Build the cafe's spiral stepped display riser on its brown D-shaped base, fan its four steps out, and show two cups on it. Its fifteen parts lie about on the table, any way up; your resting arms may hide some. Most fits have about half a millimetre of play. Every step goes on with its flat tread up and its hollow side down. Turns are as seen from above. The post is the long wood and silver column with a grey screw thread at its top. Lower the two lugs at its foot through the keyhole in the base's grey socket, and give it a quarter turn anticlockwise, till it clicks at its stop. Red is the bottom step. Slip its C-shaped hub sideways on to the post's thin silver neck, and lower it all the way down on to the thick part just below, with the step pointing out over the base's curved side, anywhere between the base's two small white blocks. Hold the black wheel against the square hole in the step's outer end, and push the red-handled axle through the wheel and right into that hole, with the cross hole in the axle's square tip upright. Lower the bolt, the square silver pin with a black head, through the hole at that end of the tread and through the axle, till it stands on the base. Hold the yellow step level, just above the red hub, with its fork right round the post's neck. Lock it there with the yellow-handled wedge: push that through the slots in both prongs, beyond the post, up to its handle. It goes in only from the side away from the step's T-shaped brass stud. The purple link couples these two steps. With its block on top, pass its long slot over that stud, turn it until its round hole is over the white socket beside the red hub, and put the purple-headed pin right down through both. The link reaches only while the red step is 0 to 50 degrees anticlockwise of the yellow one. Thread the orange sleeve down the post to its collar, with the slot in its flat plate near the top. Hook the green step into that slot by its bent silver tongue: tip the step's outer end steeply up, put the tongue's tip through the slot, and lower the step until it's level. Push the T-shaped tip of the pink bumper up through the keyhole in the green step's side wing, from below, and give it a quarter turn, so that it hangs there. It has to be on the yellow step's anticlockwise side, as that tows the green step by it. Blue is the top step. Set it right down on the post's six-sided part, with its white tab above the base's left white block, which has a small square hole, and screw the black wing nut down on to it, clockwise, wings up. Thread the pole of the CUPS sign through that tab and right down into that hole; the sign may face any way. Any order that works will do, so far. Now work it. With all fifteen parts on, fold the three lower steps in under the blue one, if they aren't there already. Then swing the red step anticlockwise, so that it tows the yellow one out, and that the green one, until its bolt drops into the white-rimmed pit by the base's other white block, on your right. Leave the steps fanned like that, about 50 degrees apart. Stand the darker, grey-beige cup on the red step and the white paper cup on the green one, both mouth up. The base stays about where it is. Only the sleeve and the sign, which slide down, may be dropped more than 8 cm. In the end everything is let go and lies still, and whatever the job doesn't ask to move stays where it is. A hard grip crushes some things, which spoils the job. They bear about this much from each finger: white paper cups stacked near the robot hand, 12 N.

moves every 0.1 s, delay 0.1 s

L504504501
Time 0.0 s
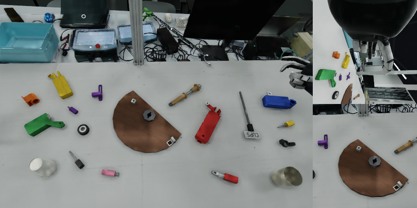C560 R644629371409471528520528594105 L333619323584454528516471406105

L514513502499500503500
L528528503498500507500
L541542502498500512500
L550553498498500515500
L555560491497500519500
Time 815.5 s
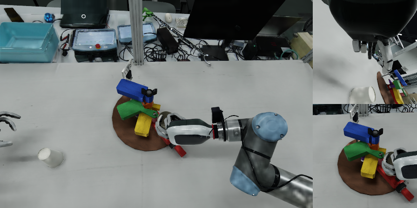C560 R523669328473572564408500462075 L371664309597506524525477406105

hold
hold
R500500500500500500521
R500500500500500500521
R500500500500500500513
R500500500500500500506
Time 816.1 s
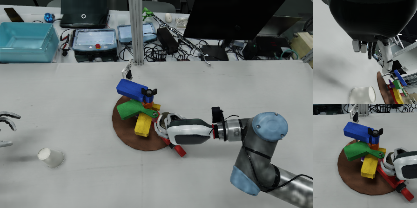C560 R523669328473572564408500462089 L371664309597506524525477406105

R500500500500500500505
R500500500500500500505
hold
R503492492
R506483485
R508477479
R508478478
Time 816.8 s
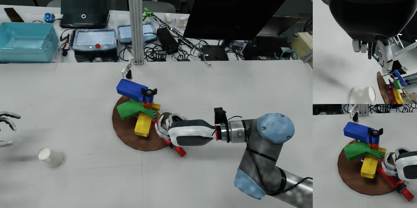C560 R525665325473572564408500462090 L371664309597506524525477406105

R508478478
R509478478
R505486486
R502495493
hold
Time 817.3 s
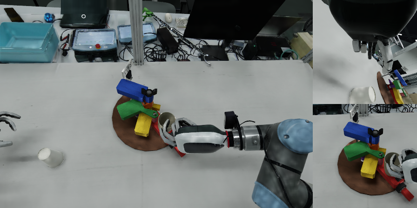C560 R528656317473572564408500462090 L371664309597506524525477406105

hold
R494501496500500500480
R489501493501500500480
R486501491501500500490
R485500490
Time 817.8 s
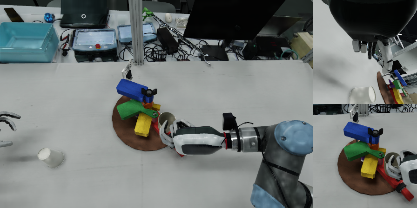C560 R526657315474572565408500462076 L371664309597506524525477406105

R486500490
R485500490
R485500491501500501500
R487499492
R487500491
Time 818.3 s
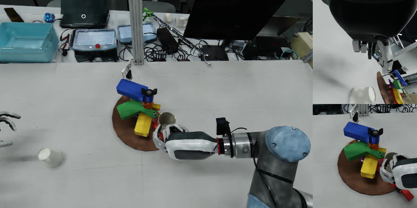C560 R520657311473571565408500462076 L371664309597506524525477406105

R487500491
R485500490
R485500491501501501500
R485500491
R485500491
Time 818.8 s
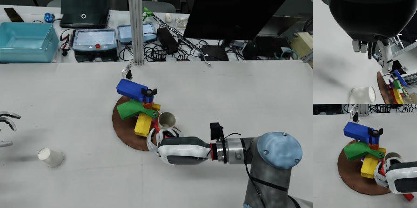C560 R514658308473570566407500463076 L371664309597506524525477406105

R485500491
R487500492
R487501493
R486502494
R484502493501500500500
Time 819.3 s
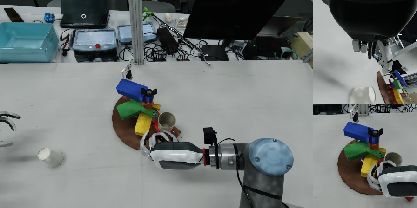C560 R508658304473570566407500463076 L371664309597506524525477406105

R484502493
R485502493
R484502493501501500500
R484502493
R486502494
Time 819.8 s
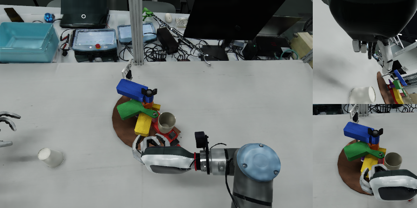C560 R501659301473569568407500463076 L371664309597506524525477406105

R487502495
R486502495
R484503495
R483503495501500501500
R484503495
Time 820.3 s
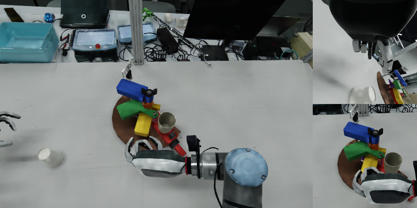C560 R495659299474569568407500464076 L371664309597506524525477406105

R484502494
R483502494
R486502495501501500500
R486503496
R486503496
